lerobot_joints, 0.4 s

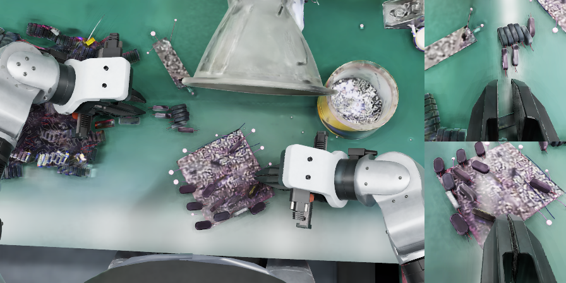R joints -9 -35 17 -3 2 5 66, 201 -62 12, 7 82 -56, 100 -7 1, 0. L joints -41 42 -29 32 -6 -4 -75, 287 105 15, 0 -71 -70, -100 0 -1, 11. Camera 102 -1 711, 20 1 -98, 5 -100 0
{"right_j1.pos": -9.1, "right_j2.pos": -34.9, "right_j3.pos": 16.6, "right_j4.pos": -3.0, "right_j5.pos": 2.3, "right_j6.pos": 4.8, "right_j7.pos": 65.6, "right_grip.pos": 0, "left_j1.pos": -40.9, "left_j2.pos": 42.0, "left_j3.pos": -29.0, "left_j4.pos": 31.7, "left_j5.pos": -5.6, "left_j6.pos": -4.1, "left_j7.pos": -75.4, "left_grip.pos": 13}

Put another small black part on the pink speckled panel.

{"right_j1.pos": -8.7, "right_j2.pos": -35.0, "right_j3.pos": 16.9, "right_j4.pos": -3.7, "right_j5.pos": 1.8, "right_j6.pos": 6.2, "right_j7.pos": 65.1, "right_grip.pos": 0, "left_j1.pos": -39.5, "left_j2.pos": 41.9, "left_j3.pos": -28.8, "left_j4.pos": 28.1, "left_j5.pos": -5.7, "left_j6.pos": -0.6, "left_j7.pos": -73.0, "left_grip.pos": 12}
